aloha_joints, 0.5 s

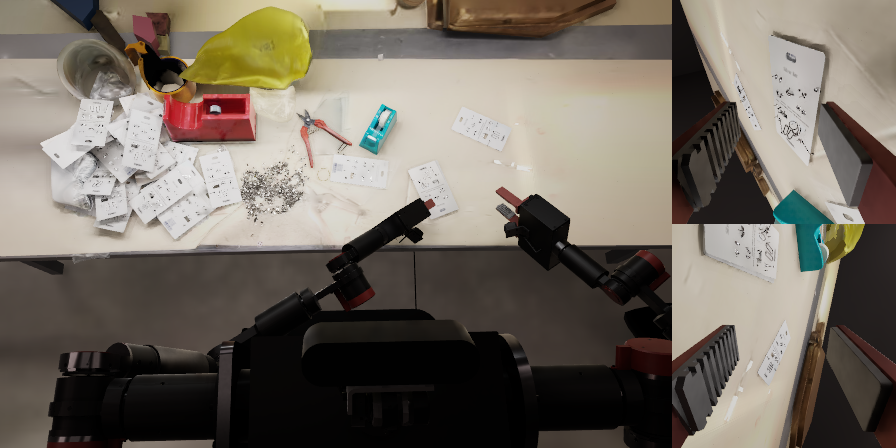R joints 111 -23 -132 -112 51 17 -77, 397 -325 109, 77 48 -43, 36 23 90, 48. L joints -88 -116 151 -78 26 43 88, 401 -159 56, 53 -66 -53, -16 54 -83, 43. Camera 17 50 1187, 30 -1 -95, -2 -100 0
[-1.532, -2.017, 2.633, -1.364, 0.452, 0.742, 1.543, 0.61, 1.935, -0.400, -2.296, -1.952, 0.888, 0.303, -1.344, 0.68]

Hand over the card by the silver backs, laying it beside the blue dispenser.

[-1.410, -1.973, 2.554, -1.763, 0.511, 1.047, 1.561, 0.26, 1.935, -0.400, -2.296, -1.952, 0.888, 0.303, -1.344, 0.69]
